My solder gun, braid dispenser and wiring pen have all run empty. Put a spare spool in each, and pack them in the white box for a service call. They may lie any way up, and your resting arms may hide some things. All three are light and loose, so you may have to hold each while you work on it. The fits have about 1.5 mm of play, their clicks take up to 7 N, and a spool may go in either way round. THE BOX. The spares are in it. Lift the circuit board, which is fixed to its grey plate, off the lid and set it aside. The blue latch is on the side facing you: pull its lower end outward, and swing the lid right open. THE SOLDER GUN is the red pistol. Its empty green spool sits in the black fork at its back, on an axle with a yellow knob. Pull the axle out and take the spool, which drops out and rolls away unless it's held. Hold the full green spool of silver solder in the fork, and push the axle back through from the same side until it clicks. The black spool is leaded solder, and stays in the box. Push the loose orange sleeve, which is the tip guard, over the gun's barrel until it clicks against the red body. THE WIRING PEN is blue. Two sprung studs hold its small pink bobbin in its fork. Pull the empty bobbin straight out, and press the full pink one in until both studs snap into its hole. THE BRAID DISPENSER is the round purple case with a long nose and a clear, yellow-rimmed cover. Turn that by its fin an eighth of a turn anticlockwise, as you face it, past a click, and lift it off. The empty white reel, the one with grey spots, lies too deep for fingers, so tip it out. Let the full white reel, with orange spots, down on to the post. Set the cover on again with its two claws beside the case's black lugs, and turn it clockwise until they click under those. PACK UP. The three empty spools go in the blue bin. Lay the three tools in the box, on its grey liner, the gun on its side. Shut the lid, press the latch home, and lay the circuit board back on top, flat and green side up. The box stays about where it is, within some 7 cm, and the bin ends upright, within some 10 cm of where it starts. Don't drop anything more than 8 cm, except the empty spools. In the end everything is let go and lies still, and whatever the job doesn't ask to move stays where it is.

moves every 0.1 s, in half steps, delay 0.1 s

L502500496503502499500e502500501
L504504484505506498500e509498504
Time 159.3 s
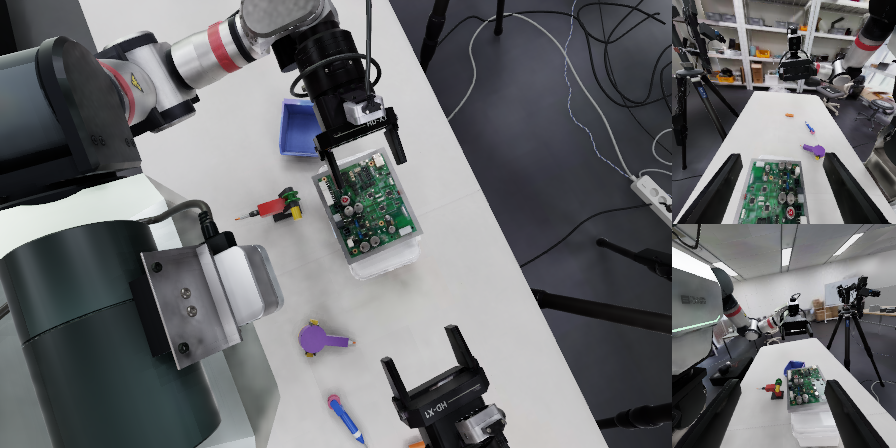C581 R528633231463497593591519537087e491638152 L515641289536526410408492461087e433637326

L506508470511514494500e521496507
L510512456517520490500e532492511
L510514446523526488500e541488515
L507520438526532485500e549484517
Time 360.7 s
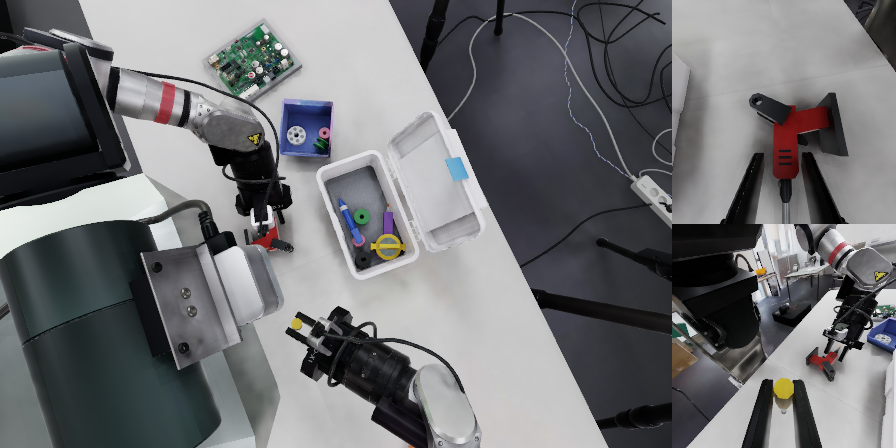C581 R482673234417533544552520583018e537605162 L465721285512577437402500482038e408631324

L497480507499500502510
L498482506499500502510
L498484506500500500505
L496484505
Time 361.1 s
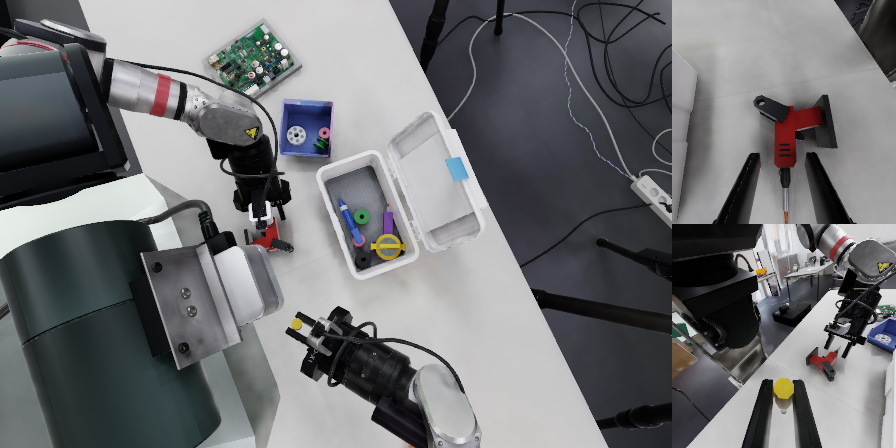C581 R482673234417533544552520583018e537605162 L464718287511577437402500483047e406629326

L497492503
hold
hold
hold
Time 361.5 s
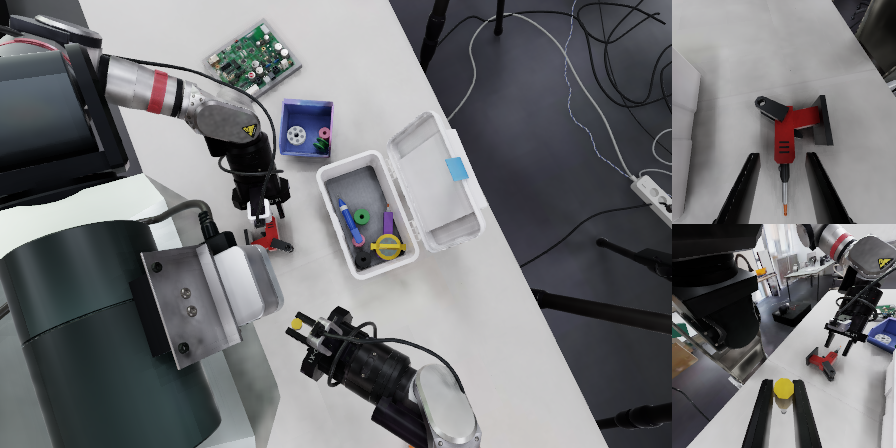C581 R482673234417533544552520583018e537605162 L464717287511577437402500483047e406629327

hold
L504498495498502499500e504502502
L521492487499510497500e519506506
L542484477501524492500e544512514
L561476469504534486500e565514521
L571470465506542485500e583512524
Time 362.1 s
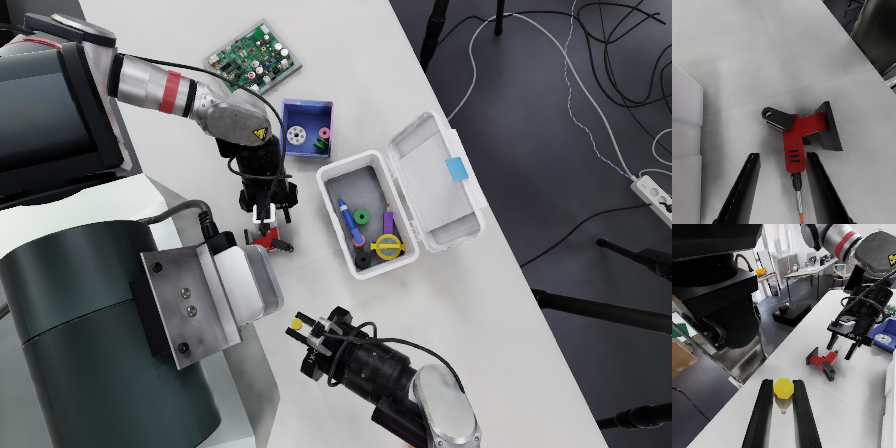C581 R482673234417533544552520583018e537605162 L471714283506577436400505497047e415630329

L577466467511550483500e599508527
L578462474517554481500e608500526
L576460484521556481500e614488524
L574458494526556480500e617478521
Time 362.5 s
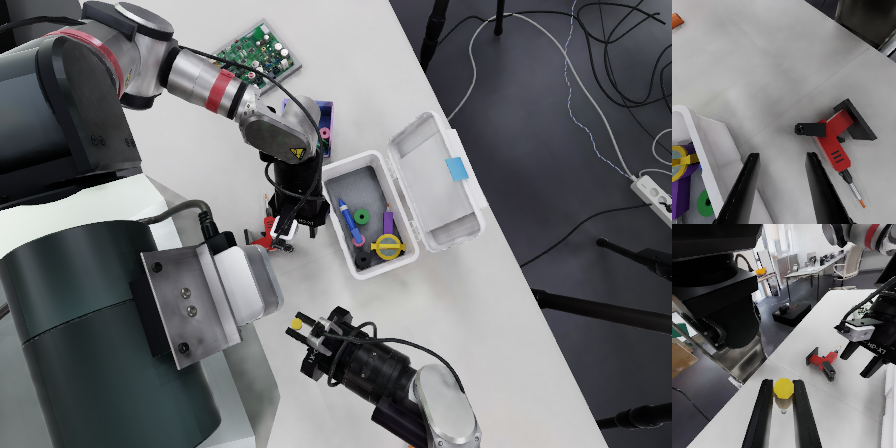C581 R482673234417533544552520583018e537605162 L486706277492583445407514535047e435630334

L574456505530552480500e614468518
L569458516535548480500e605460514
L566460524535542480500e594454509
L560460528532536481500e580454506
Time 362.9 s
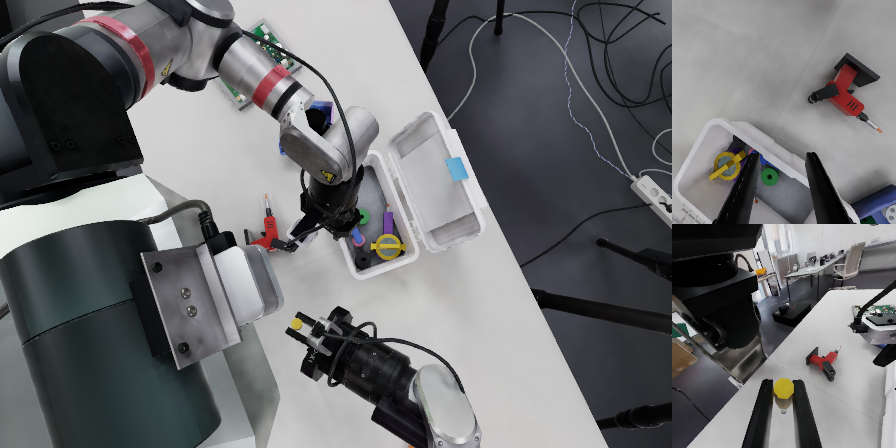C581 R482673234417533544552520583018e537605162 L500698280489595470428513568047e455623337

L551464528529528484500e564458503
L539472521523520488500e548466501
L525482513514512493500e529478499
L510492507505506498500e511490500
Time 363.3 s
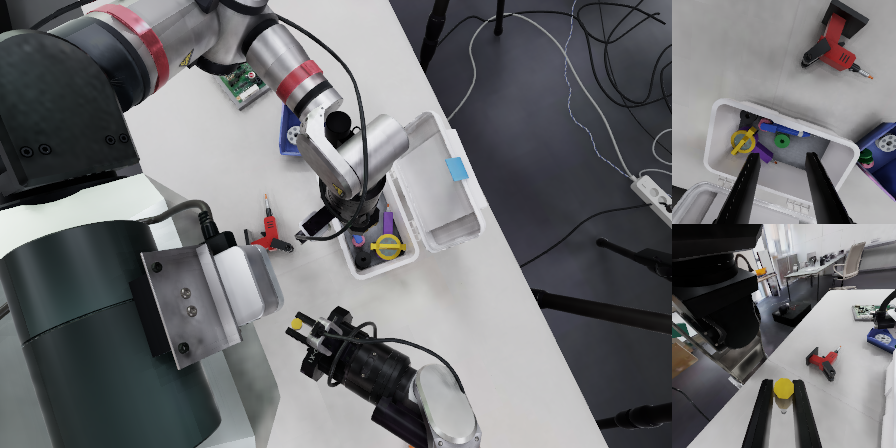C581 R482673234417533544552520583018e537605162 L508692285494599487440507579047e466617337

hold
hold
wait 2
L508514501501502498500e502506494
L526546506507506494500e506524476
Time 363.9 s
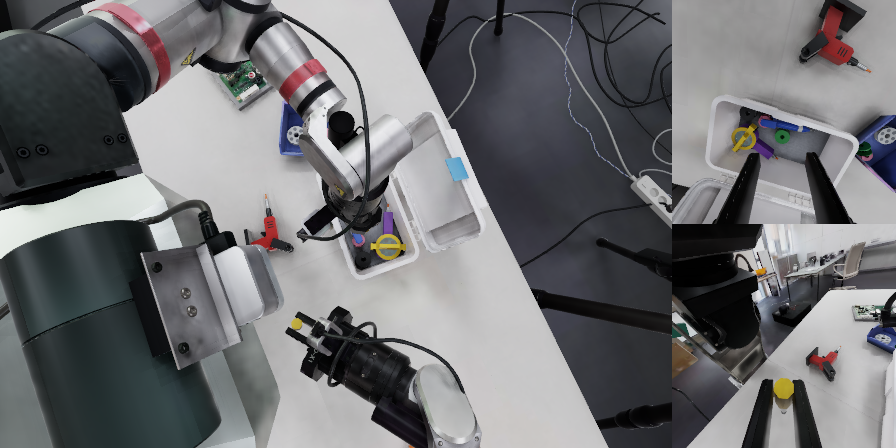C581 R482673234417533544552520583018e537605162 L509693285494599488441507580047e467617335

L539582510512510492500e512540457
L535600510514514493500e510548446
L523592512516516494500e507542448
L509562508510510496500e504528465
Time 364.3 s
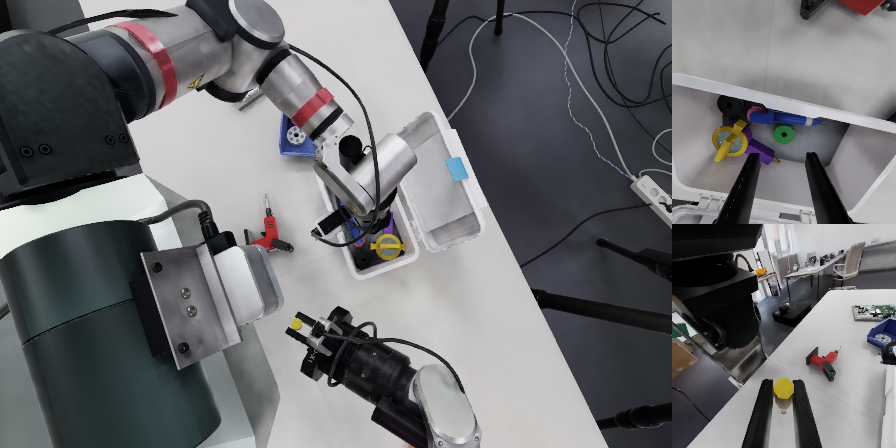C581 R482673234417533544552520583018e537605162 L516711288500600498449501586047e469623329

L502526501e500512485
L500506500
hold
hold
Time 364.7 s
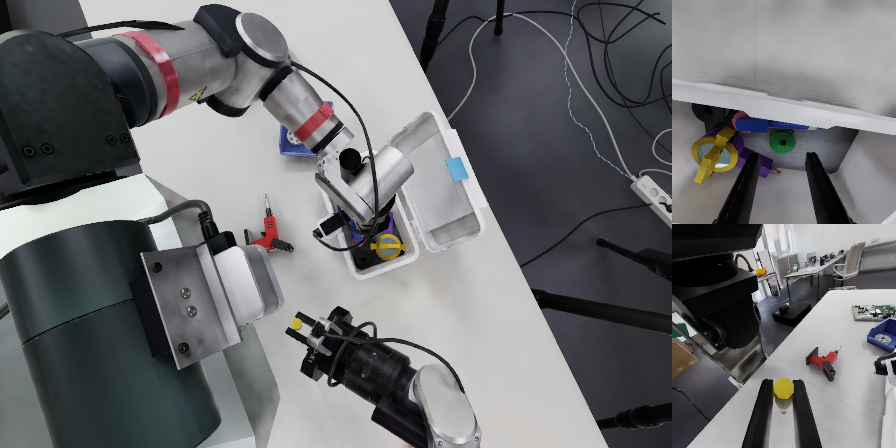C581 R482673234417533544552520583018e537605162 L517714289500600500451500587047e469626325

hold
L500510500
L501518498
L499520497
L499520497
L499524497
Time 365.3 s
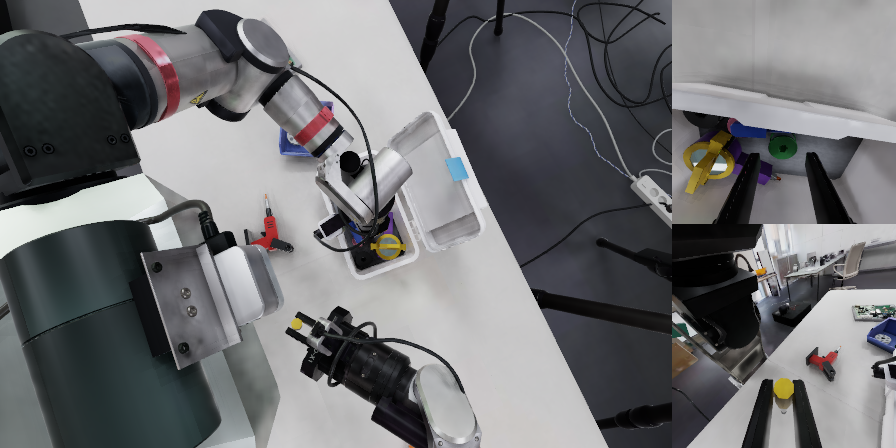C581 R482673234417533544552520583018e537605162 L517717289501600500451500587047e469627324

L499526497
L498516499e507498494
L498514499e509498495
L502516501
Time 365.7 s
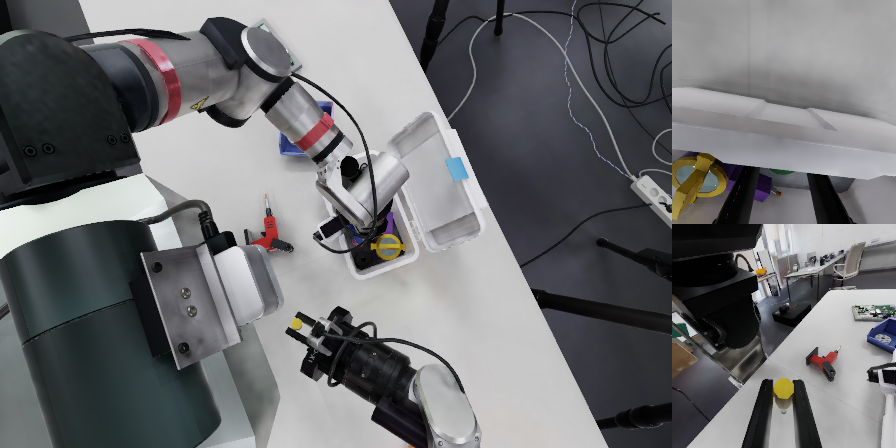C581 R482673234417533544552520583018e537605162 L517721288501600500451500587047e470628322

L500514500
L501512498
L499512497
L499508497500500500460
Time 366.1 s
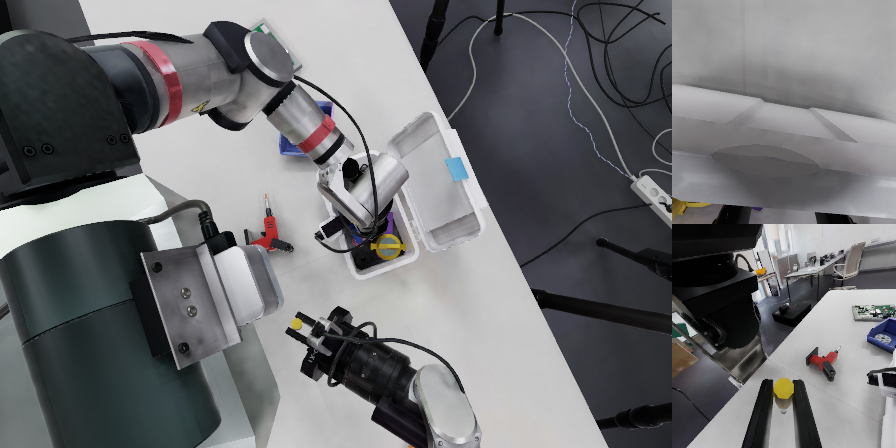C581 R482673234417533544552520583018e537605162 L517724288501600500451500587047e471629321

L498502499500502500460
L498502499500502500465
L498502499500500500466
L498502499500500500466
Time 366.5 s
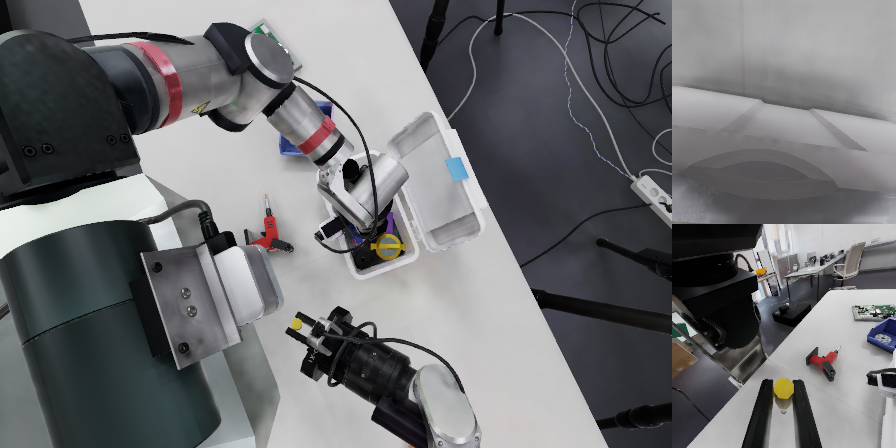C581 R482673234417533544552520583018e537605162 L517724289501600500451500587036e471629321

L498492499
L498482499
L499476502
L504474502
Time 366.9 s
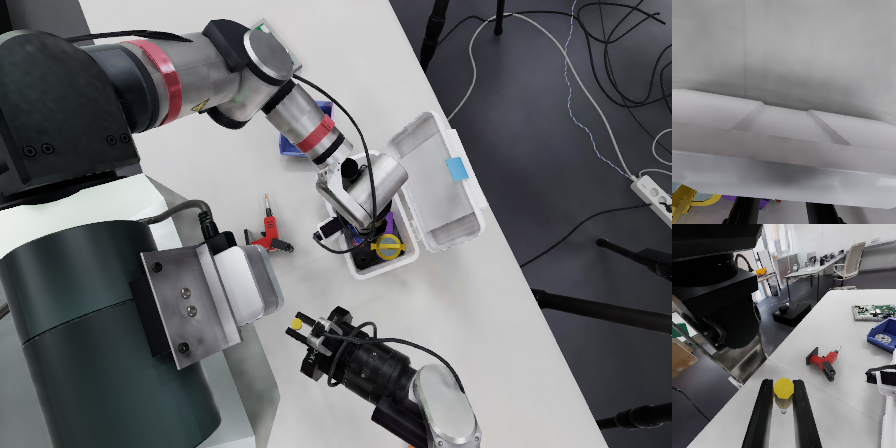C581 R482673234417533544552520583018e537605162 L516722288500600500451500587036e470628322

L504472500
L503472499
L503484499
L504494502
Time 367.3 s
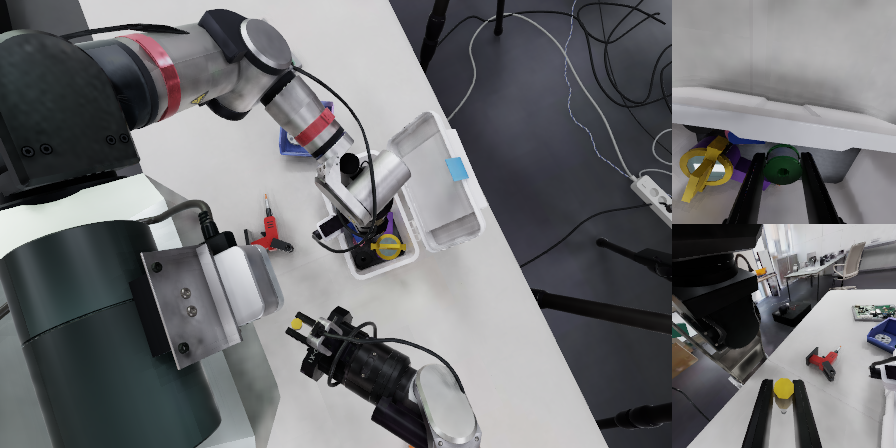C581 R482673234417533544552520583018e537605162 L516718288500600500451500587036e470626324

L504496502
L504496502
L503498499
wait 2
L502492494500502500490e504496502
L503474482498510499490e510488507
L501452466497520497490e516476513
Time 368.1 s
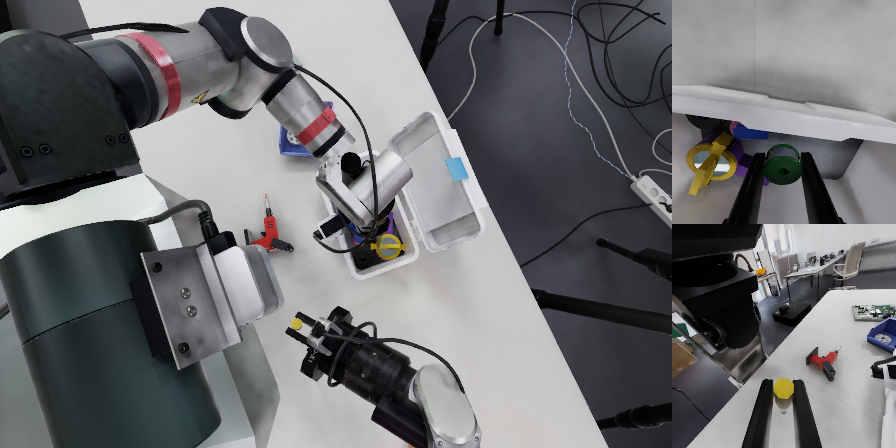C581 R482673234417533544552520583018e537605162 L517715286501600499454501589036e472624325

L495434456498528495490e523464518
L482424451500534496490e528454521
L465418455501540498490e530448521
L448418463502542501490e527444522
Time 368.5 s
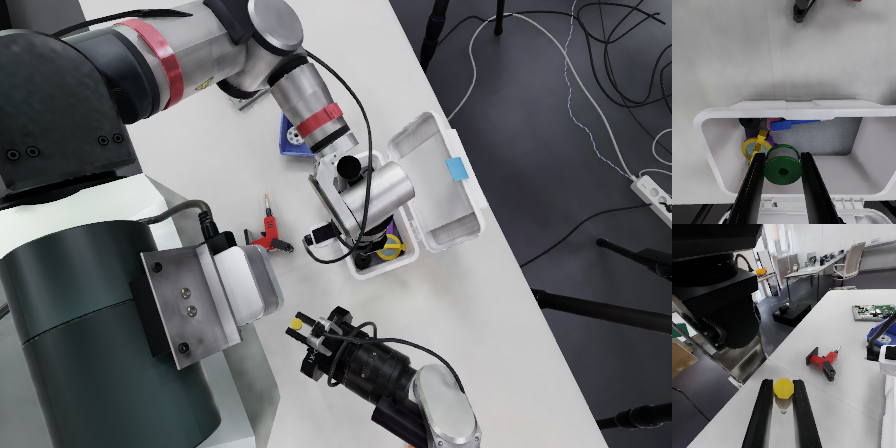C581 R482673234417533544552520583018e537605162 L513699276503600497476503597036e476616329

L437424475504538502490e524444521
L433434489506536502490e518448519
L435448499506532502490e515454515
L448460504506522502490e511464511
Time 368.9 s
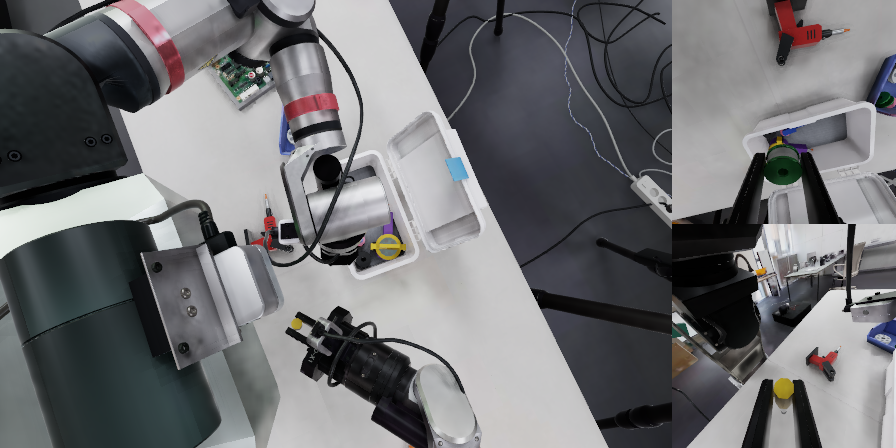C581 R482673234417533544552520583018e537605162 L500685273501600500502500600036e480607332

L467476506506512502490e507478505
L488492503502506501490e504492502
L497500503
hold
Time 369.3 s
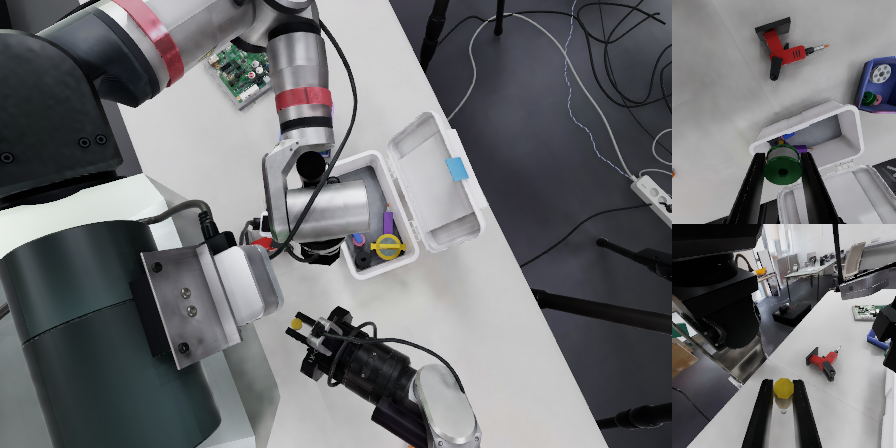C581 R482673234417533544552520583018e537605162 L496682274500600502508498600035e482603333

hold
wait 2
L500520496e495516496
L499566487497508501490e484550487
L488622477495516502490e465590474
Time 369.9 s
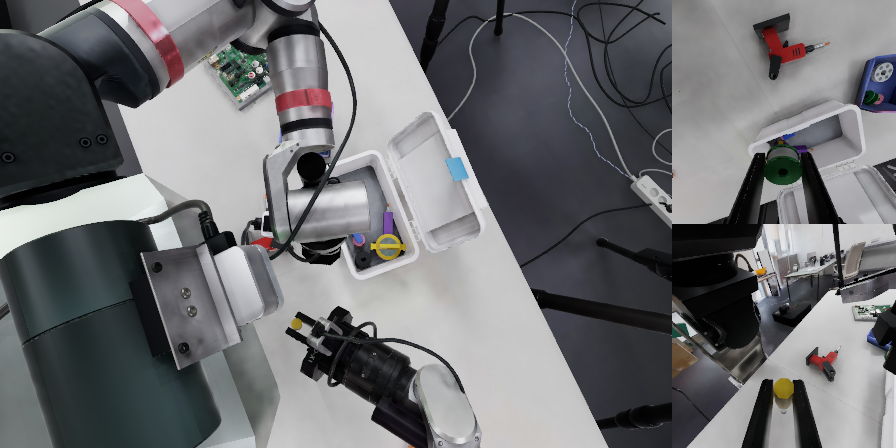C581 R482673234417533544552520583018e537605162 L497688273501600501511499599035e479609332

L466656477497522501490e444610463
L442662478499526502490e432610456
L431636477500524504490e434590457
L446586484500516504490e452556469
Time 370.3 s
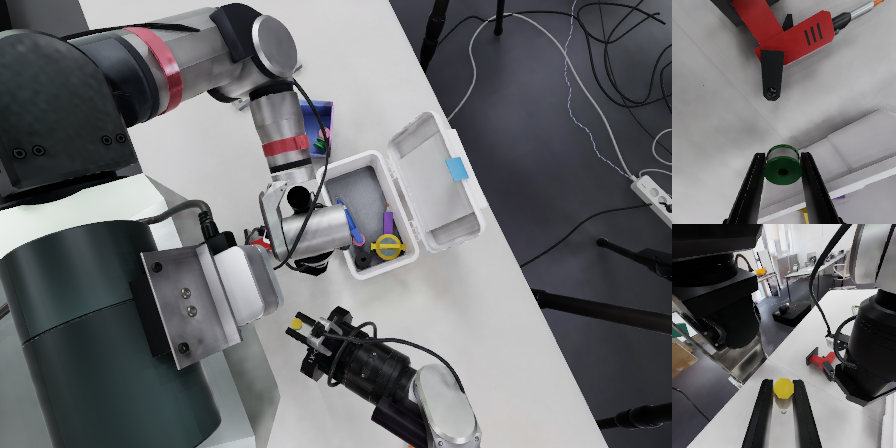C581 R482673234417533544552520583018e537605162 L489718269501600500529500596035e470625325

L473534491499506502490e479522487
L494508498
hold
hold
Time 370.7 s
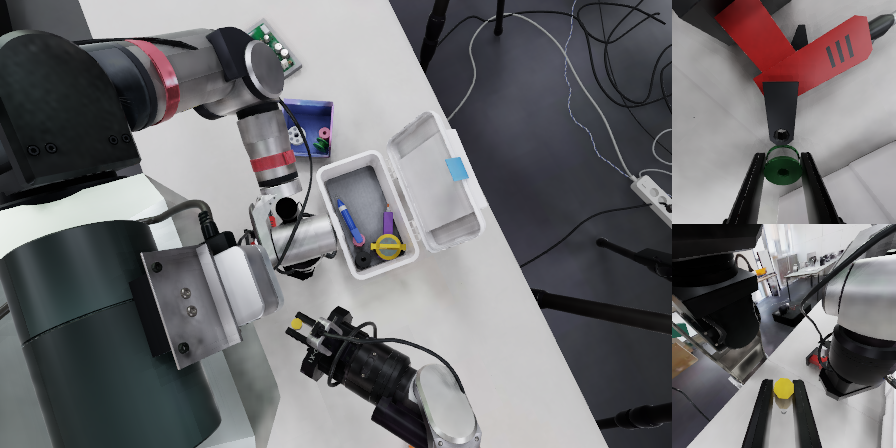C581 R482673234417533544552520583018e537605162 L485723268500600500532500595035e466631323

hold
L494506500
L490508502
L488506502
L490506502
L490508504
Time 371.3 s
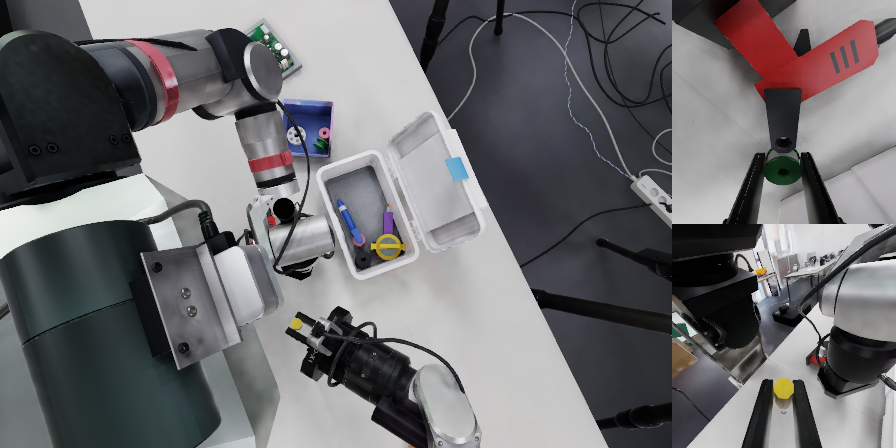C581 R482673234417533544552520583018e537605162 L484724268500600500532500595035e465631323

L490508504
L490504504
L490502504
L490502504
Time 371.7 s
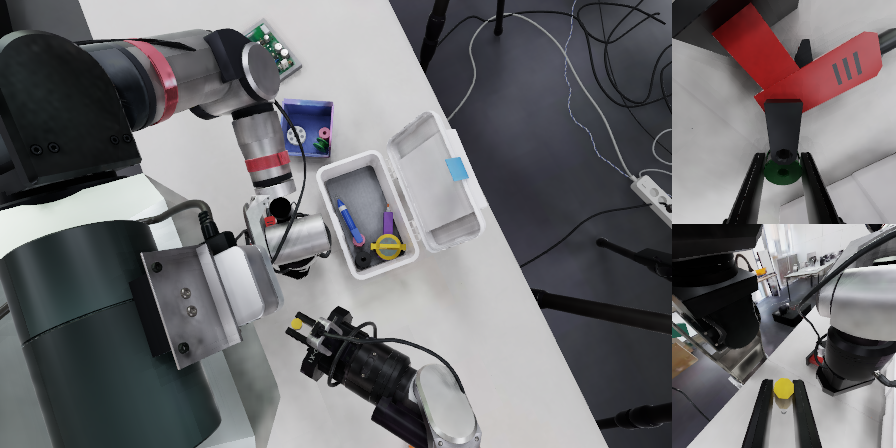C581 R482673234417533544552520583018e537605162 L482725268500600500532500595035e464631323

L490502504
L490504502e503496503
L493504501e506494502
L497502503
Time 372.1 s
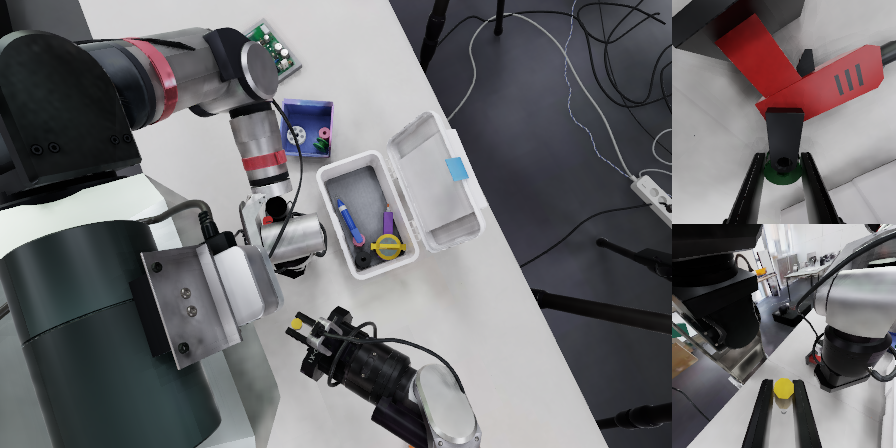C581 R482673234417533544552520583018e537605162 L480725269500600500532500595035e464631323

L497502503
L497502503
L494502504
L492504503
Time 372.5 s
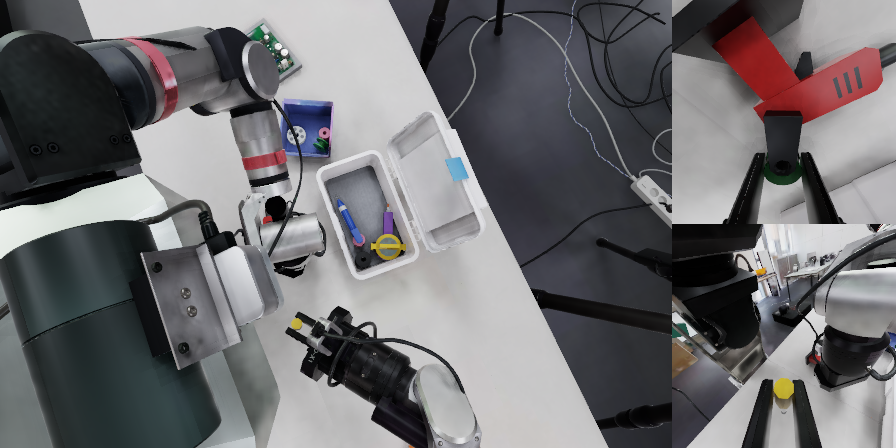C581 R482673234417533544552520583018e537605162 L480725269500600500532500595035e464631324

L493504501
L493502501
L490502502
L486502503
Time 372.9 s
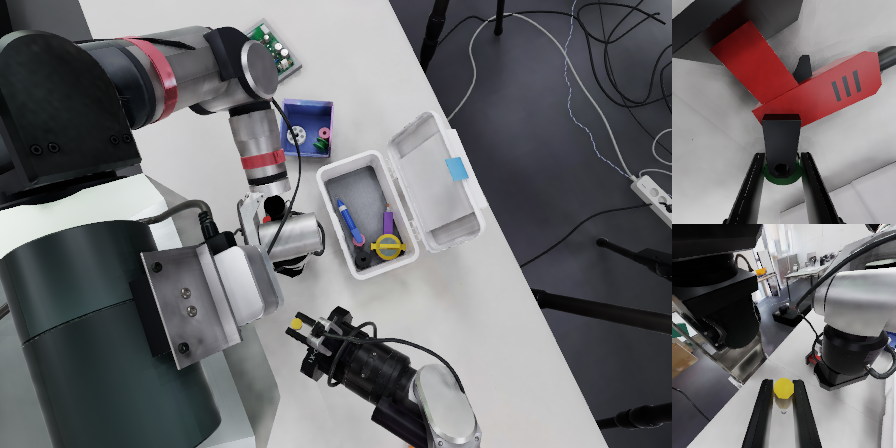C581 R482673234417533544552520583018e537605162 L480726269501600499532500595035e463631324

L488502503
L492502503
L494502504
L494502504
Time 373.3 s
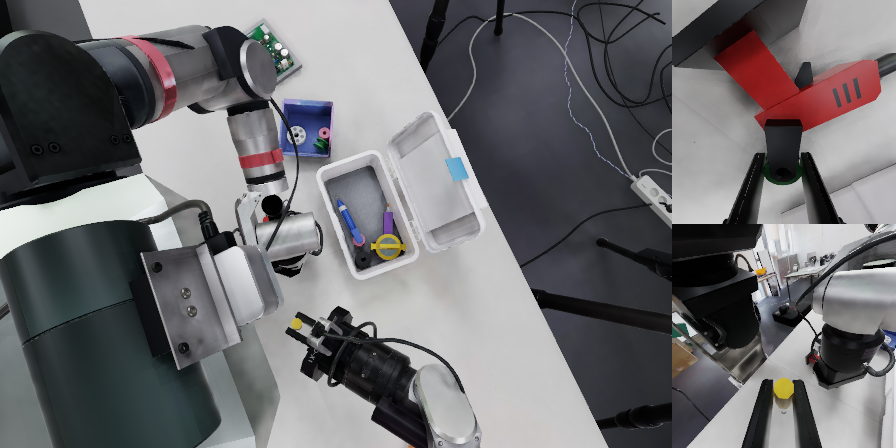C581 R482673234417533544552520583018e537605162 L479726269501600499532500595035e463631324

L495502502
L495502502
L497502501
L497502501
L497502501
L497502503
L497502503
L497502501
L497502501
L497502503
L492502503
L490502504
L488500503
L488500503
L490500502
